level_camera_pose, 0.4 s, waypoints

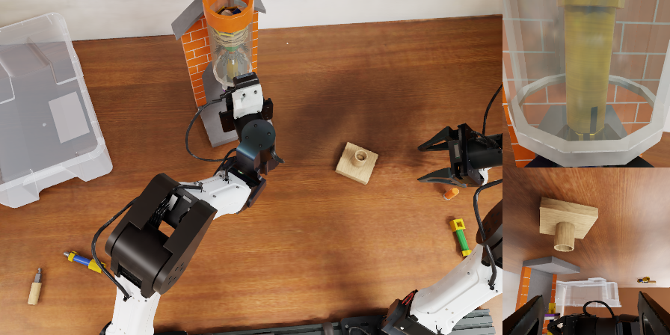R 344 759 309, -70 71 11, -13 3 -99, 60. L -31 703 464, -30 -2 95, 95 -4 30, 19. Camera 893, 0 93 37, 100 0 0
R586690327430571511487503401060 L492676366470498595595496530019

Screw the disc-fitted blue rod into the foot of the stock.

R586690327430571511487503401061 L491683366448501586586498552006
